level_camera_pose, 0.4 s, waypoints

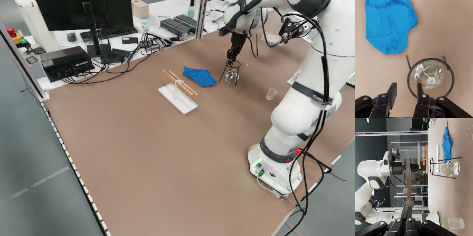R 691 550 1173, -77 0 -64, 0 100 0, 3. L 350 612 974, 1 100 -1, 63 0 77, 34. Camera 774, 5 76 65, 100 -7 0
R673638543423500436500600500003 L587653493501600499563500577034

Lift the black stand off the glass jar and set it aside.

R698635558434501425500600500000 L587663494500600499563500577033
